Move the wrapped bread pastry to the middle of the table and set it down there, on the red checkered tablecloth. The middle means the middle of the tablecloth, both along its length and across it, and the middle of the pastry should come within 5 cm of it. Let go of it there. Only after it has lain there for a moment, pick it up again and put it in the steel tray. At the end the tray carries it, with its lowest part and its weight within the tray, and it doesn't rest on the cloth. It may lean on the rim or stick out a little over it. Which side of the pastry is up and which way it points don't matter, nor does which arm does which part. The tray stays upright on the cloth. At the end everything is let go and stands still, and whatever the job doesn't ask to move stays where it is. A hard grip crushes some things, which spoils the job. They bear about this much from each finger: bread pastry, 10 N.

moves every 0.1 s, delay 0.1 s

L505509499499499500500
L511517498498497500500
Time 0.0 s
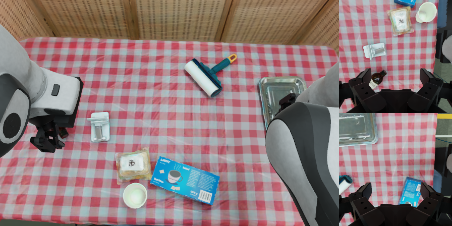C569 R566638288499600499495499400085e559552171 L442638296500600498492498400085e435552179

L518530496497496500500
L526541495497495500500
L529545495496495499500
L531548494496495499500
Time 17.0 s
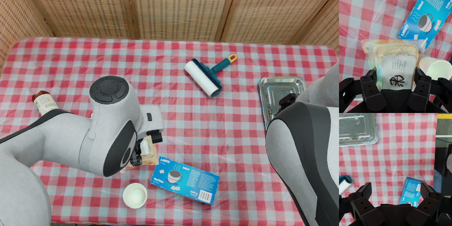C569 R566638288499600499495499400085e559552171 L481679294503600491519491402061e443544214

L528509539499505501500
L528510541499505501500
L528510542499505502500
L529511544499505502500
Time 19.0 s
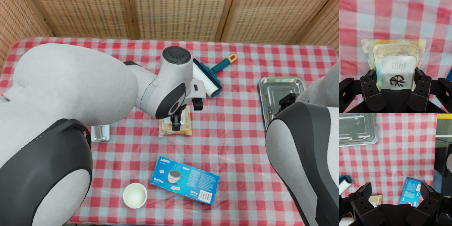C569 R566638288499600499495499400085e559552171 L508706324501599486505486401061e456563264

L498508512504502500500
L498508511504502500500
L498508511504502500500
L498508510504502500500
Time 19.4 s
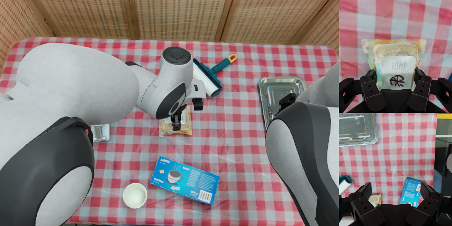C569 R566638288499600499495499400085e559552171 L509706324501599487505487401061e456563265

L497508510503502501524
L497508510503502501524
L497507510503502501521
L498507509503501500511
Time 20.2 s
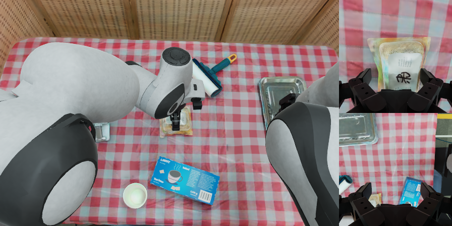C569 R566638288499600499495499400085e559552171 L508707328501600491504491401085e456563264

R485513510 L498450496
R476521515500499500500 L492445491
R469527519 L485445486
R463532522 L479445483497500500500
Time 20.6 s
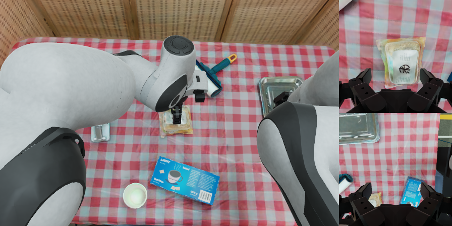C569 R562641291500600500497500400085e559550174 L508694330500600493504493400085e455559259

R471527516 L480459482496501499500
R470528517 L473465478496501499500
R469529519500500501500 L467470474496501499500
R465531522 L461470471496501499500
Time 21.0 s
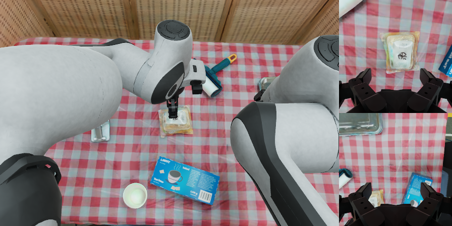C569 R555648295501600499498500400085e559548182 L503684330499600493505493400085e452554251

R469527519 L465474473497501499500
R467528520 L462475472497501499500
R466528523499500502500 L459476471497502499500
R462529526 L454477469497502499500
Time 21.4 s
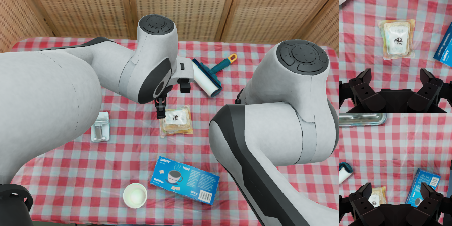C569 R547656300501600500499500400085e559545191 L494678327499600492505492400085e448550244

R467525522 L460481471497501498500
R466527523 L458481471
R464529524 L458482470
R461531526499500501500 L454482469
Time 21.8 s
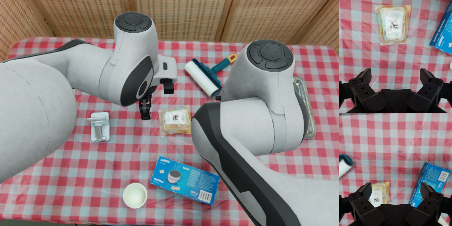C569 R539662305501600500500500400085e558544202 L483673324499600492505492400085e445547236

R466527522 L462484471
R466529523 L461484470
R467530525 L460484470
R465532527 L457483469498502498500
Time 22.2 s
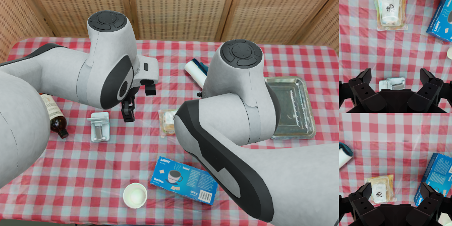C569 R529669311500600499501499400085e556545214 L472670321499600492505492400085e443545229

R471528524 L463486471
R469529524500499500500 L463485470
R468530525 L462485469
R465532527 L459485469498501498500
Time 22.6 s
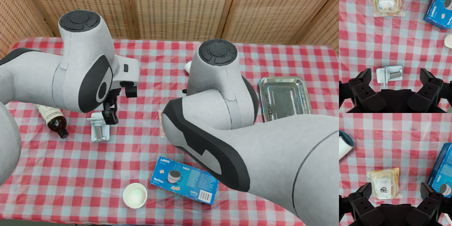C569 R522676316499600499501499400085e555547226 L461666318499600492505492400085e441544222

R469528523 L465487471
R473526521 L466488472
R478522518500499499500 L470489472
R482518516 L472490473498502499500
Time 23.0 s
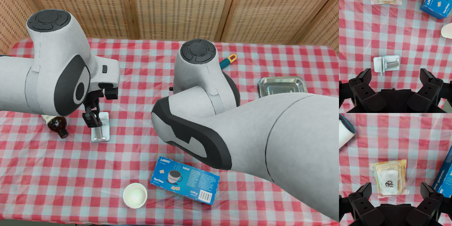C569 R514683321499600499502499400085e553550235 L451662315500600492506492400085e439544215

R484515514 L475492475498502499500
R485513513 L478493476498502500500
R488512511 L481495478498502500500
R490510509 L486496479498502500500
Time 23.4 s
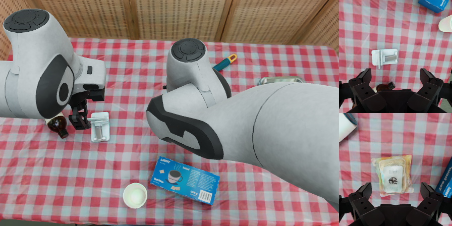C569 R511686323500600499503499400085e552552240 L446660313500600492506492401085e438544211

R492509508 L487497480498503500500
R492509508 L487497480498503500500
R492509508 L487497479498503500500
R491509508 L486497479498502499500
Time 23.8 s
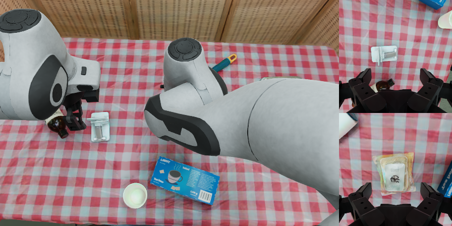C569 R509687324500600499503499400085e552553242 L443659313500600492505492400085e438544210

R492509507 L488498480498502499500
R494508507 L491498481498502499500
R496507506 L494499482497502500500
R497506506 L495500482497502500500
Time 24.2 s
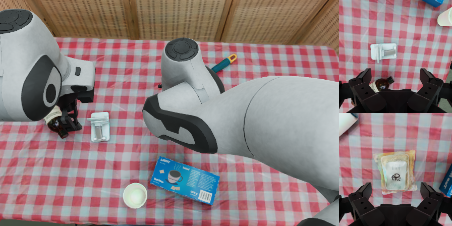C569 R508688325500600498503498400085e551554243 L441659312500600492506492400085e438544208

R497505505 L496500482497502500500
R497505505 L496500483498502500500
R498504504 L497500486
R499504503 L498499490
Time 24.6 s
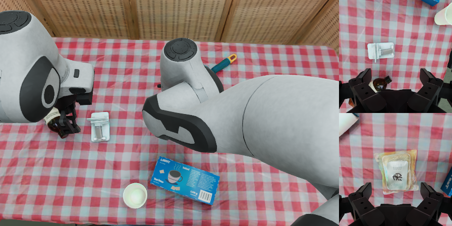C569 R508689326500600499503499400085e551554244 L440659309500600490505490401085e438544207

R500502502 L500499494
L501500497
hold
L502501501
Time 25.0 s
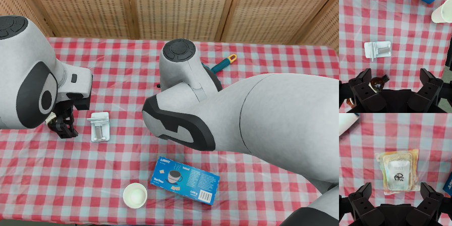C569 R508689326500600499503499400085e551555245 L440658307500600490504490401085e438545204

L502501502
L501501503
L501501503
L501501503
L501501503
L501501503
L501501503
R501510496500496500500 L501501503
R502521494500493500500 L501500503
R503534493500491500500 L501500503
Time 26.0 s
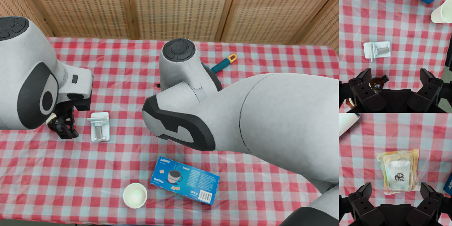C569 R508690326501600500504500400085e550555246 L440659307500599490504490401085e438545205

R503546492500491501500 L501499503
R502546494499493501500 L500499503
R501543496499495501500
R500531499499497501500
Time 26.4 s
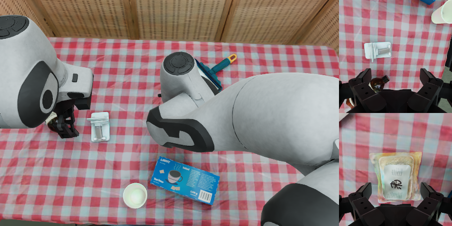C569 R508702324501600500510499401085e550559251 L440659308500600490504490401085e438545205

R500521501
R499512502
R499507504
R498505504
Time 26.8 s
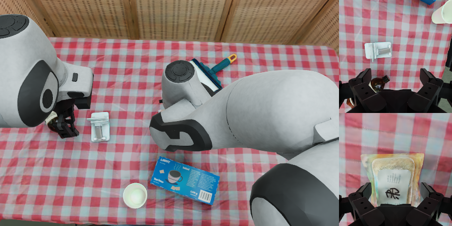C569 R509706323500600499511499401085e549561255 L440659308500600490504490401085e438545205

R498505504
R499505503
R499506503
R499506503
R499505503
R499505503
R499505503
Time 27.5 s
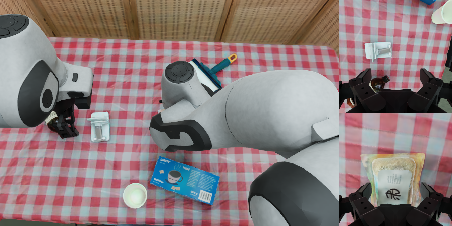C569 R509707324500600499511499401085e549562255 L440659308500600490504490401085e438545205

R499504503500499500476
R499503502500499500476
R499502501500499500480
R500501501500499500489
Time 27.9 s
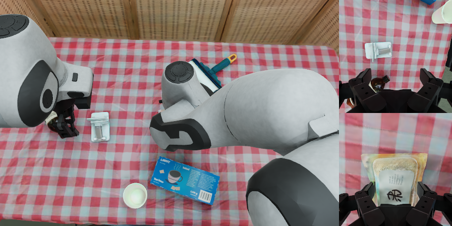C569 R508708324500600499512499401063e549562256 L440659308500600490504490401085e438545205

R500500500
hold
hold
hold
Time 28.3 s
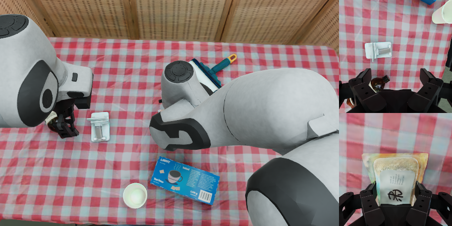C569 R508708325500600500513500401061e549562255 L440659308500600490504490401085e438545205

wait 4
R501492499
R501483499
R501466499
R501449499
R506429498
R510415497
R511431495
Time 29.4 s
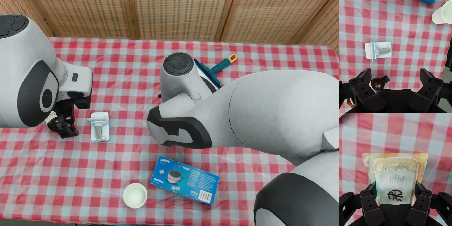C569 R508696327501600500513500401061e550558250 L440659308500600490504490401085e438545205

R514446493
R516463491
R512479488
R509487487
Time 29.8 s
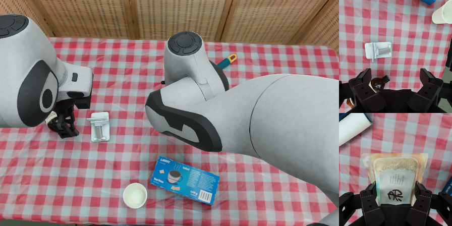C569 R512683328501600501513501401061e552553242 L440659308500600490504490401085e438545205

R505491487
R502491487
R501491488
R501490489
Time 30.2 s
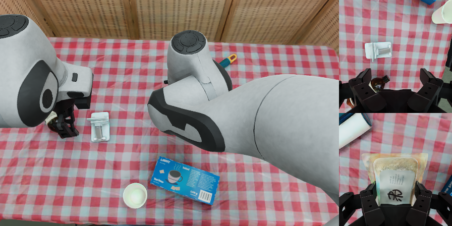C569 R513684328501600500513500401061e552552240 L440659308500600490504490401085e438545205

R502490490
R503492493
R502495496
R501498498
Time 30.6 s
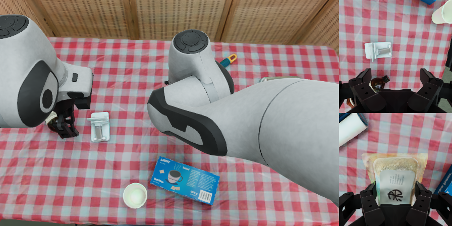C569 R513681325500600499512499401061e553551238 L440659308500600490504490401085e438545205

hold
R499503501
R499503502
R499502502
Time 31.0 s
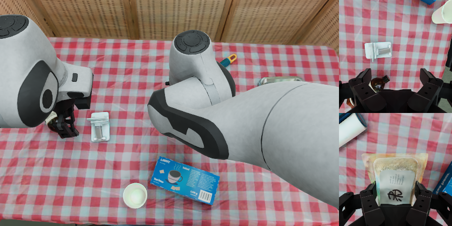C569 R514681324501600499512499401061e553550237 L440659308500600490504490401085e438545205

R499502502
R499502502
R499502502
R499502502
R499502503
R509502504
R519502506
R533501508501501500500
R544501508
R546501507501502500500
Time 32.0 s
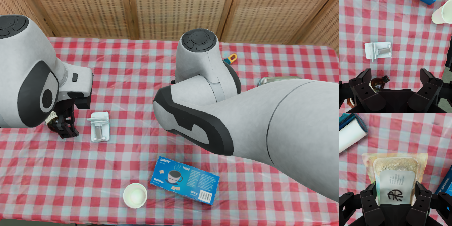C569 R520681326501600499512499401061e555551238 L440659308500600490504490401085e438545205

R547500506
R547498505
R547497504502501501500
R534496502
